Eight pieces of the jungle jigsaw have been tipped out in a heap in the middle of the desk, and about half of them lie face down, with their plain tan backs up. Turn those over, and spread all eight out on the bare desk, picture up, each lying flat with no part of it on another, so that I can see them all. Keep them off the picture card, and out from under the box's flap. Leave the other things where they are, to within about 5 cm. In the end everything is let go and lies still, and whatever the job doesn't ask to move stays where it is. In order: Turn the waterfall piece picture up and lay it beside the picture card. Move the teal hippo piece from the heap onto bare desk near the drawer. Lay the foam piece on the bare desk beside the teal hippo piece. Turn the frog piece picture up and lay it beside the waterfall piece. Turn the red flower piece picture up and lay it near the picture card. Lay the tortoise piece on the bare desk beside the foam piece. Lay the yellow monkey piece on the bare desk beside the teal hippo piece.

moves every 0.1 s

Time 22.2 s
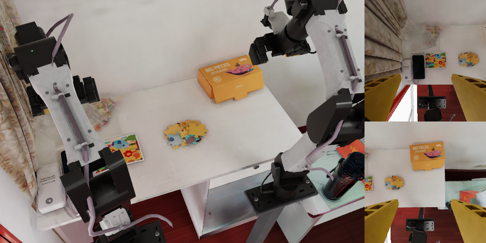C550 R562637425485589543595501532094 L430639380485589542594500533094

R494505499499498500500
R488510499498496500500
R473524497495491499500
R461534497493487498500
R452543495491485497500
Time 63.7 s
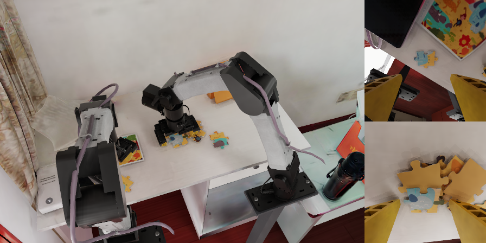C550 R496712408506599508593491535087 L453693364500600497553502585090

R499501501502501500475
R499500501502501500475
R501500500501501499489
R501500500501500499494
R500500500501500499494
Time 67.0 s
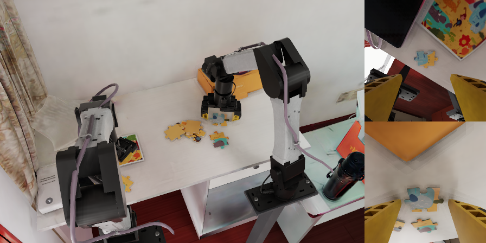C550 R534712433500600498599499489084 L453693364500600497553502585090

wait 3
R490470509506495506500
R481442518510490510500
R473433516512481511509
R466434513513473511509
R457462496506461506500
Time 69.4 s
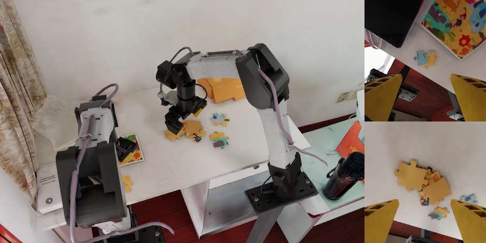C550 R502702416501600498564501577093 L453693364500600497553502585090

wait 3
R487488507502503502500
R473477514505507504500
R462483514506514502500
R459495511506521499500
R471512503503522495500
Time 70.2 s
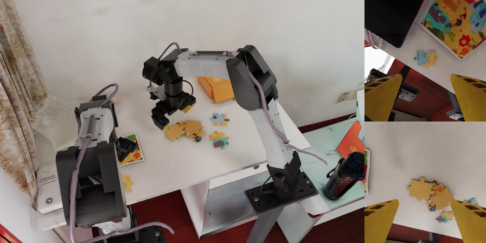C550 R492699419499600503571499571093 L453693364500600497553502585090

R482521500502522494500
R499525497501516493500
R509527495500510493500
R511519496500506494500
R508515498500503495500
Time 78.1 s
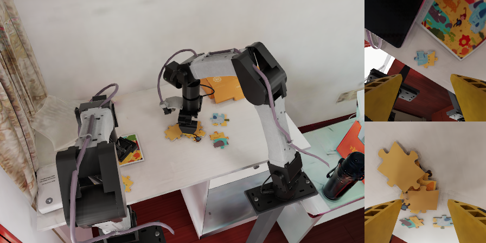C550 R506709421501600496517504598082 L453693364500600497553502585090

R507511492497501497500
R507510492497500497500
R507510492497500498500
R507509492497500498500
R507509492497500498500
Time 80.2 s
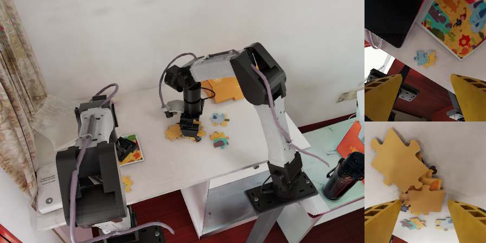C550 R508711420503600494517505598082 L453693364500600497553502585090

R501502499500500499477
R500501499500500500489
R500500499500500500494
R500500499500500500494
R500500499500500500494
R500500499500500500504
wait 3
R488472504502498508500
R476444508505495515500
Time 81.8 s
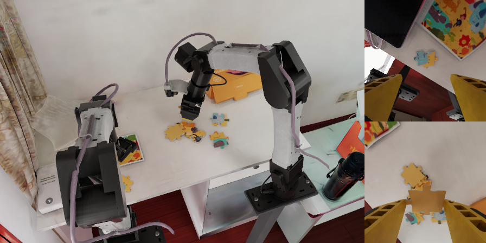C550 R504693423476597501517504598065 L453693364500600497553502585090

R494465486501494536500 L516451536532494486500
R491462487504491537500 L529449541539497478500
R491460487506490537500 L538462535537500473500
R492461485507488536500 L544471529533508470500
R493463484508486535500 L546473527532513470500
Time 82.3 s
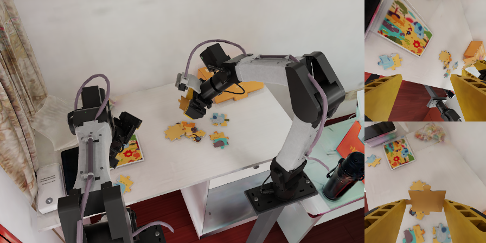C550 R502683420433574506509500600065 L463677381522585547549448570090

R495465484510484533500 L545469528533518472500
R497466482511483532500 L544468525533521473500
R498467481513482531500 L545479522528526474500
R499468480514481530500 L547488519524531475500
R500479480512479527500 L545491516524535479500
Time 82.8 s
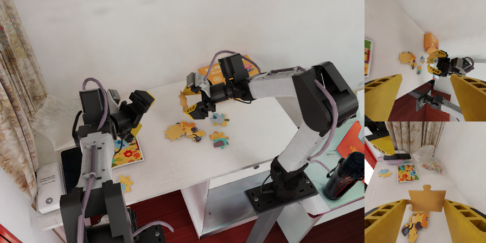C550 R501676416409540503495482598065 L476664398557543570544412518090

R501490480510478524500 L542488511525537482500
R502490480513477522500 L538474512531541488500
R503489478515476522500 L534465514535543493500
R504483478519475522500 L528481510533542498500
R506484478519473521500 L524496505531540502500
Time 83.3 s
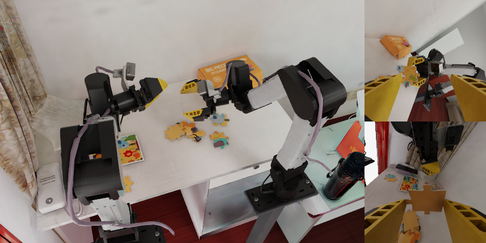C550 R500672412402515487482457588065 L486654409586507551533416457090

R504479487524474519500 L519537499518526503500
R501473497529476519500 L516565498511513503500
R497488499521485514500 L511561497504504501500
R496510496509494506500 L508549497
R498522494497498499500 L505525498
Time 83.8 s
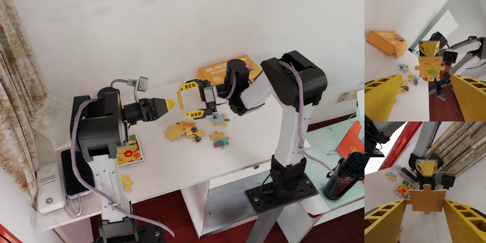C550 R499671409406501466475429566065 L492671411594501534525429434090

R498517497496500498500 L503512498
R498504501 L502509497
R499500502 L501508497
R499499502 L501509497
R499499502 L501509497
R499499502 L501509497
R499499502 L501509497
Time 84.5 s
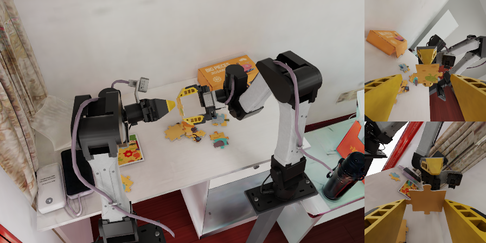C550 R499674408406502466474431567065 L492672411594501534525429434090

R499499502 L501509497
R499499502 L501507497
R499499502 L501504498
R500499502 L501502499
R500499502
R500499502
R500499502
R500499502
R500498502
R500498502
R500498502
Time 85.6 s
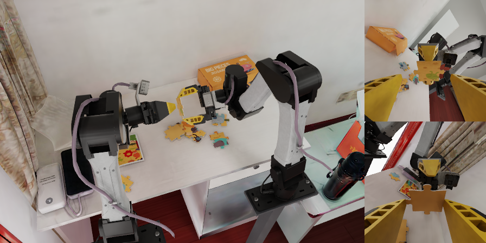C550 R499674408406502466474431568065 L492674410594502534524427436090

R500498502
R500498502
R500498502
R500498502
R499498502
R499498501
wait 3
L505499500
L510499501
L513499502
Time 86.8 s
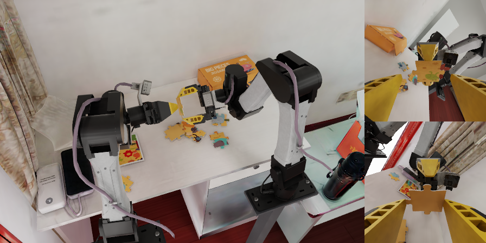C550 R499674408406502466474431568065 L495674410594502533524427436090

L513499503
L511499503
L510499503
L506499503
L504499502
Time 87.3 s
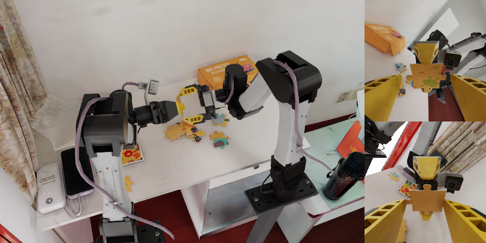C550 R499674408406502466474431568065 L499674411594502533524427436090

L501499502
hold
L500499501501500500472
L500499501501500500472
L500499501501500500487
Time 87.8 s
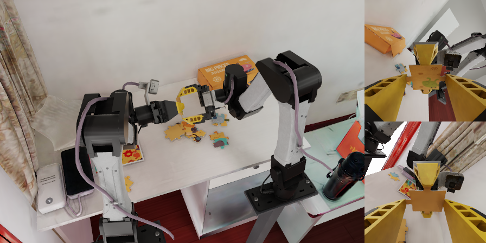C550 R499674408406502466475431568065 L499674411594501534524428435069

L500500501500500500494
L500500501500500500494
L500500501500500500494
L500500501500500500504
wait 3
R500499500500500501518
R500499500500500501518
R500502500498500499511
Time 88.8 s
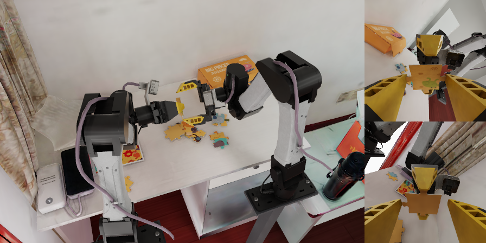C550 R499672408406501467476428566082 L499674411594501534524427436069

R500506500496500498500
R501505500 L500498500
R501503500 L500498500
R509486508506500502500 L492484498494495498500
R518469517513500505500 L484470496487490497500
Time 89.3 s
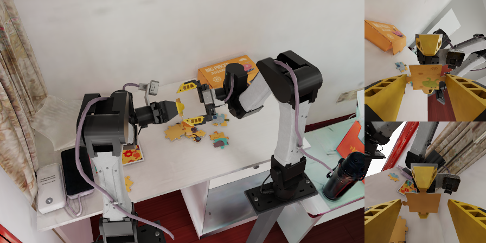C550 R500672410405502467475432569082 L499675411594504535524422442069

R525467516511501504500 L478469490477482495500
R527476509505502502500 L475473486473476495500
R520505496485507491511 L476496480465472496500
R513524490470513483511 L476510477461470497500
R499511497476517482505 L480520472462471500500
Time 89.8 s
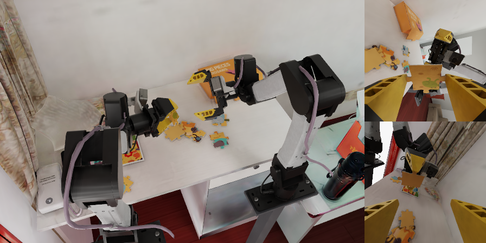C550 R507668413403507476476451584093 L493673400581525553530405499069

R489500507479519480500 L483525469463472503500
R487502511474521476500 L481511479467473506500
R488503514473522474500 L480495490472474508500
R491506515473524473500 L478491497476475511500
R493508514474524472500 L477493497478476514500
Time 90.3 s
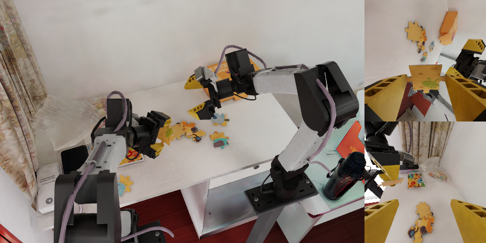C550 R503670414407536492490496599093 L488681388559563550531425558069

R494518514474524469500 L478515492472479516500
R494527515473523466500 L478529491468480519500
R495527514477523466500 L479531491469483522500
R496525513480522465500 L479527489472485524500
R497518511486521465500 L479523491478489527500
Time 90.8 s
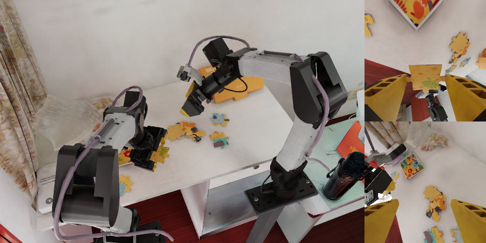C550 R501677416428569494518528594093 L483693379534592521533468589069

R496515513490521466500 L480525493482492529500
R498519512493520465500 L481536487485495526500
R500522510495520464500 L480544481487497523500
R501528509499518464500 L483538484492501516500
R501533509503516464500 L487531488495504511500
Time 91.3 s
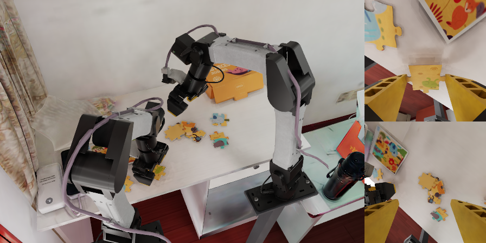C550 R498683417471596495553520583093 L478710373504600498537501593069

R509550503503513467500 L492516495499504506500
R517565497502510471500 L494509496500503504500
R519555495501507480500 L495505496500502503500
R518542494500504486500 L496504496
R512524495499502492500 L497503496
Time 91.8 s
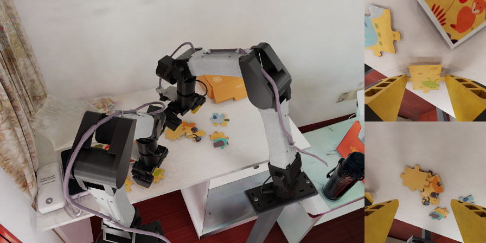C550 R500699417496600499564503577093 L477712373501600498539502592069

R508516495499500494500 L497503496
R507515494498499495500 L497503496
R506515494498499496500 L497503496
R506515493497499496500 L497503496
R506515493497499496500 L497503496
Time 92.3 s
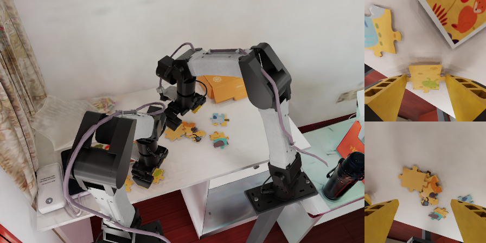C550 R501699418497600500565502576093 L477713372500600497539502592069

R507515493497498496500 L498502497
R507515493497498496500 L499501499
R506515492497498496500
R506514493497498496500
R506514493497498496500
R506514493497498496500
R506514493497498496500
R506514493497499496500
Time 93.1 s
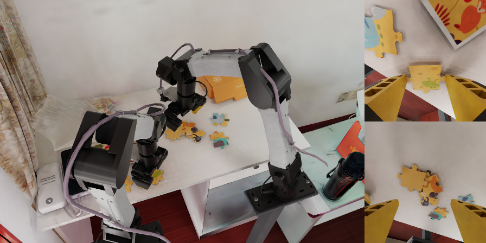C550 R501699417497600500565502576093 L477713372499600497539503592069

R505513494498499496500
R503509496499499497500
R502505497
R502505498
R502505498
R502505498
R502505498
R502505498
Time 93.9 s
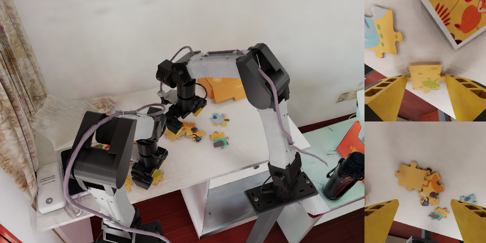C550 R502702416500600499565501576093 L477713372499600497539503592069

R501504498
R501503498
hold
hold
hold
hold
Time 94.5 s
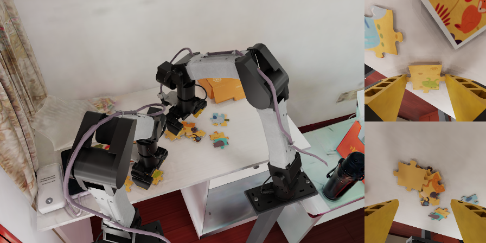C550 R502703416501600498564501576093 L477713372499600497539503592069

L500500500500500500517
L499500500500500500517
L500500500500500500510
hold
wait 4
R486489507502503503500 L492470517506494496500
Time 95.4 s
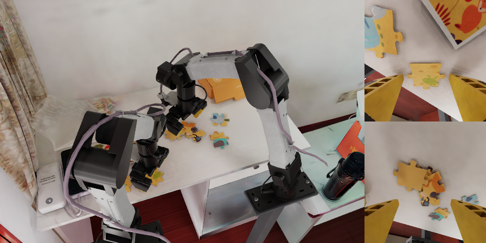C550 R502703416501600498564501576093 L477713371499600496539504592084

R473479514505506505500 L485440534513488493500
R462485514506514503500 L469424534516486494500
R460496509505521500500 L458424525517489496500
R471512502502523497500 L438438499511495500500
R482520499501522495500 L425446487509501503500
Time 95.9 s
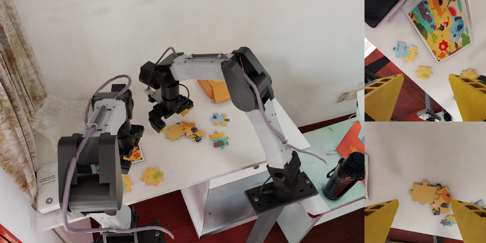C550 R490704418501600503575497566093 L458690375501600506521494598084

R499524497500517494500 L419446479508508506500
R509527494500511493500 L418445475508513508500
R510520495500507495500 L426455474504521507500
R508515496500504496500 L433466474501527505500
R503507499500502498500 L467497486494545502500
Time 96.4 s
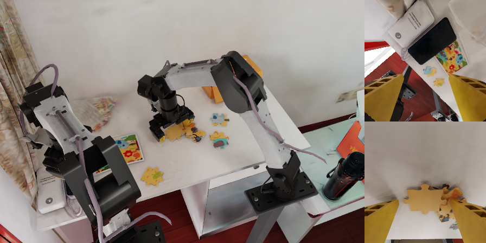C550 R492712415509600501582492557093 L427676362496600507531495595084

R501503501 L495523496490559500500
R501502501 L510526502491555498500
R501502501 L510520502493544498500
R501502501 L504508502497527499500
R501502501 L501503501499515500500
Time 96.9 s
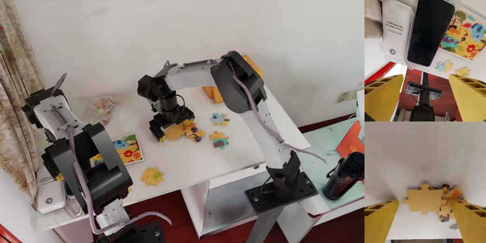C550 R492712415509600501582492557093 L428683361500600498576501565084

R501502501 L500500500500507500500
R501502501 L500500500500504500500
R501502501
R501502501
R501502501
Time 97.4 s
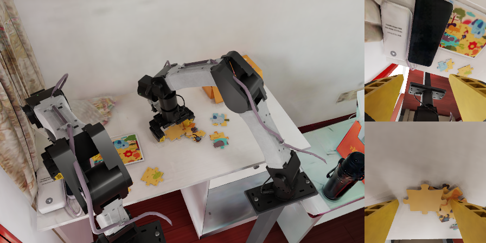C550 R492712415509600501582492557093 L428683361500600497579502561084

R501502501
R492474511502501507500
R484445520504500515500
R491472511502501508500
R500503500501501499500
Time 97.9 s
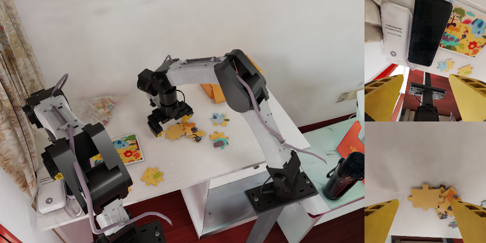C550 R490708417504600502582495557093 L428683361500600497579502561084

R506516493499501495500
R507519494499502494500
R504512497499502497500
R502504501
R501502502
